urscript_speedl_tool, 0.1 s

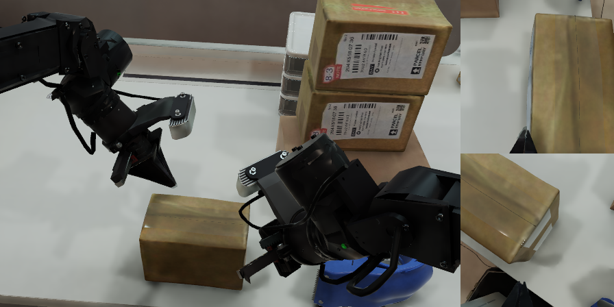R 65 492 354, -36 81 46, 82 4 57, 0. L -75 494 465, 60 79 -13, -7 -12 -99, 0. Camera 623, 2 69 73, 100 -3 0

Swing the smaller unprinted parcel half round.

speedl(in_tool([-0.002, -0.002, 0.005, 0.00, 0.00, 0.00]), a=5) # right
rq_move(255) # right
speedl(in_tool([0.000, 0.000, 0.000, 0.00, 0.00, 0.00]), a=5) # left
rq_move(255) # left
